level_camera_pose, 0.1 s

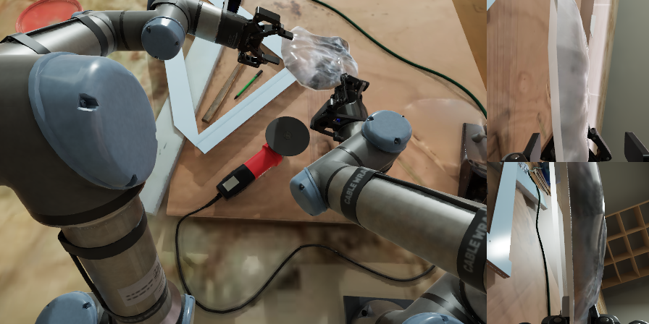R 237 574 502, 0 9 100, 34 -94 8, 17. L 89 521 550, 94 33 -11, 34 -94 8, 74. Camera 752, -2 91 42, 100 2 0
R559643376500509600534406508017 L522630388594533489534406508074

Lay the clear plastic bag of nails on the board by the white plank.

R559643376500509600534406508000 L526632387594533489534406508064
